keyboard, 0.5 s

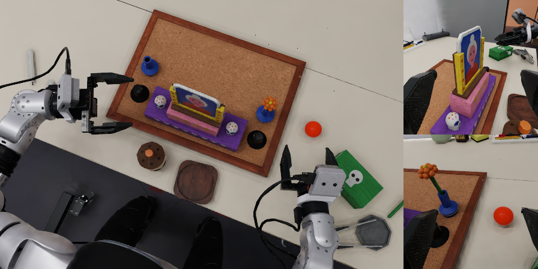R 211 728 131, 2 27 96, 99 12 -6, 81. L -138 653 211, 100 0 5, 5 -1 -100, 81. Camera 849, 0 97 22, 100 0 0

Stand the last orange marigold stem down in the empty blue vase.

R> d44 r8 s46 k8 e9 j2
